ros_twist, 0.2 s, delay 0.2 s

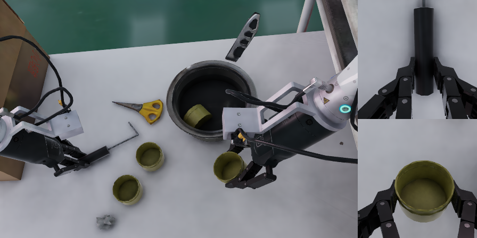R 339 3 94, -14 57 -81, 99 6 -13, 61. L 377 366 16, 13 -22 -97, -87 -49 0, 22. Camera 149 -2 701, 44 17 -88, 8 -99 -15

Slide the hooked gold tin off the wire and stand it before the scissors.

right_twist: {linear: {x: 0.004, y: 0.003, z: 0.001}, angular: {x: 0.01, y: -0.02, z: 0.02}}
right_gripper: {position: 0.050}
left_twist: {linear: {x: -0.002, y: -0.001, z: -0.001}, angular: {x: 0.00, y: 0.00, z: 0.00}}
left_gripper: {position: 0.011}
